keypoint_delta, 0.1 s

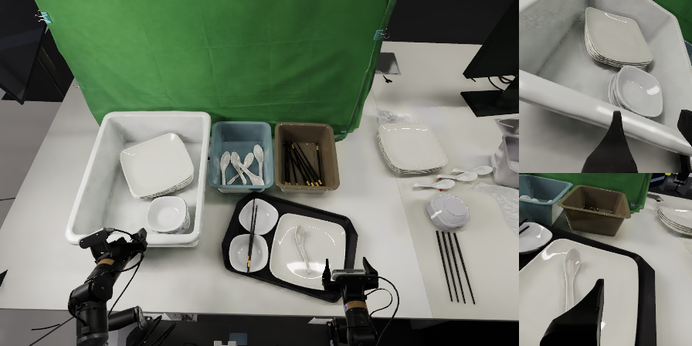R 276 907 285, 6 37 93, 99 -16 0, 100. L -331 844 333, 3 57 82, 90 -38 23, 62. Camera 1039, 2 84 55, 100 -3 0

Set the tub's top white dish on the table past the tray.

L492477526509510486545520485
